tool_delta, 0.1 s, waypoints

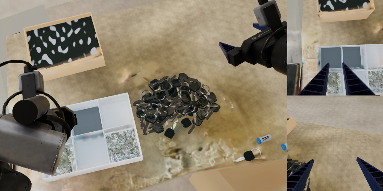R 234 729 460, -43 58 69, 86 1 52, 103. L -205 754 251, -8 88 48, 98 -2 20, 32. Camera 854, 0 93 38, 100 0 0

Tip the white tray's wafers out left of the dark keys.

L497513521502485500499
